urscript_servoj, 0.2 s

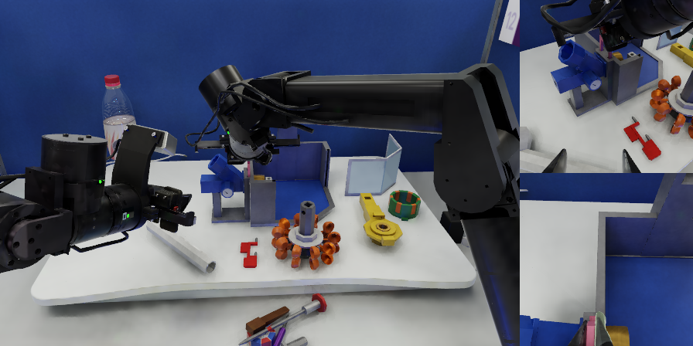R joints 44 117 108 -35 35 30, 462 4 138, 79 -1 -61, -1 -100 0, 4. L joints -30 56 34 4 0 2, 301 117 152, 79 -51 -34, -54 -84 1, 37. Camera -209 29 465, 88 -6 -48, -7 -100 0
servoj([0.7709, 2.0493, 1.8879, -0.6185, 0.6133, 0.5186]) # right
rq_move(243) # right
servoj([-0.5158, 0.9789, 0.5850, 0.0705, -0.0011, 0.0334]) # left
rq_move(148) # left

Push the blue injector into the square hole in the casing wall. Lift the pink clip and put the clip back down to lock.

servoj([0.7700, 2.0435, 1.8726, -0.6085, 0.6055, 0.5181]) # right
rq_move(255) # right
